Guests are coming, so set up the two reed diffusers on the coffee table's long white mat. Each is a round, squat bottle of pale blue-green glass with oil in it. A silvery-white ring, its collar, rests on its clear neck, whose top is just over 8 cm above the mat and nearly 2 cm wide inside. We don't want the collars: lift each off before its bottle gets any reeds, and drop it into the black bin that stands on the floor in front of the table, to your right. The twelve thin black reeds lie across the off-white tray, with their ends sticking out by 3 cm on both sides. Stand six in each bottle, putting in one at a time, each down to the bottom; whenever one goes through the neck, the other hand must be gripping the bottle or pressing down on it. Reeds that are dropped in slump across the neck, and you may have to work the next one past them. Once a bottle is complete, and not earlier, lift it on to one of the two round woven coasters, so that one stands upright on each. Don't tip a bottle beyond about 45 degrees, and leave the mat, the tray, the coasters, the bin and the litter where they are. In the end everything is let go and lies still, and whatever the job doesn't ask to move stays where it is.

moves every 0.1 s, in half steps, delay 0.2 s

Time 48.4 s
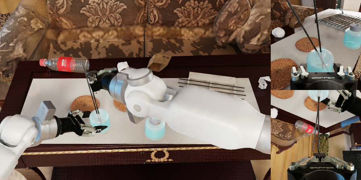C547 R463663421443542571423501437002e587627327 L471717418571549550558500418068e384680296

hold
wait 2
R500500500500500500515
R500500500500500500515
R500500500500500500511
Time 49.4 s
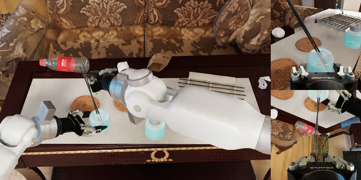C547 R463663421443542571422501437016e587627327 L471717418571549550558500418068e384680296

R517484482499502503500
R535470465
R549472465496508509500
R556476473493514516500
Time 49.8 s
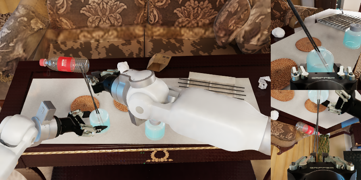C547 R465663419444543571422500438016e590627325 L471717418571549550558500418068e384680296

R562496479491516520500
R562512483487518522500
R563526485486520523500
R562522486487520522500e548544475
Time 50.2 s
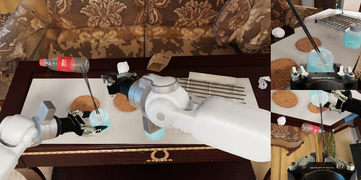C547 R478660415447540575416487447016e601629320 L471717418571549550558500418068e384680296

R562524483487518522500e547546474
R561522484486518523500
R564522487486520523500
R563520488487520522500
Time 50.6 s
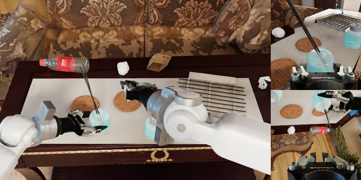C547 R492665413452539579413469463016e610637315 L471717418571549550558500418068e384680296

R563524488487518522500
R563522488486518523500
R565524488486520523500
R564522489487520522500e534534463
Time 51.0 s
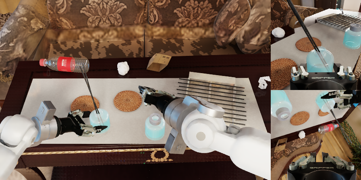C547 R506669411458539582415451479016e619643308 L471717418571549550558500418068e384680296

R561526489486518520500e531534462
R561526489487518522500
R565524491489518521500
R562526490487518522500
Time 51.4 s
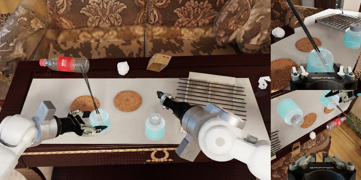C547 R520674410464541584422437497016e625648300 L471717418571549550558500418068e384680296

R560526491487520522500
R560526491489518521500
R560528491489518521500
R564528494489518521500
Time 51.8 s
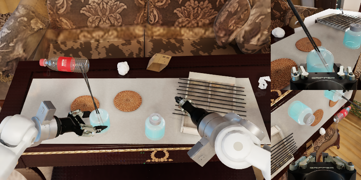C547 R533680408469543585434426513016e631652292 L471717418571549550558500418068e384680296

R561528493488518519500
R565528495488518519500
R561528496489518521500e514518461
R566532497489520521500e514518461
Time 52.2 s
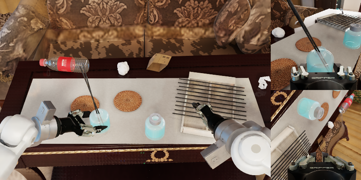C547 R546686407474546585448419528016e635654284 L471717418571549550558500418068e384680296

R563532497489518521500
R566530497490518518500
R566530497490518518500
R564532498488518519500
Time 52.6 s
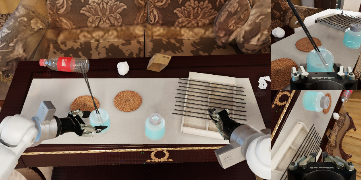C547 R559692406478550584465416541016e638656276 L471717418571549550558500418068e384680296

R567532499488520519500
R567532499491520520500
R566532497491518520500
R566534497490518518500
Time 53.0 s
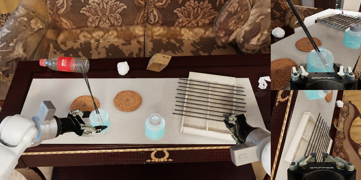C547 R572699405482554582483416551016e639656270 L471717418571549550558500418068e384680296

R540516501495512510500
R535516500494510509500
R537518499493510511500
R545518501495512510500
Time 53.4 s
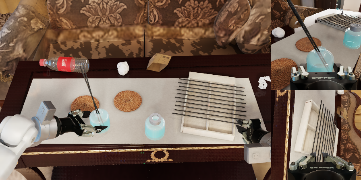C547 R582705404484557581497418558016e640655266 L471717418571549550558500418068e384680296

R524508502497506507500
R519508500499506505500
R521508499497506507500
R523510500497506507500
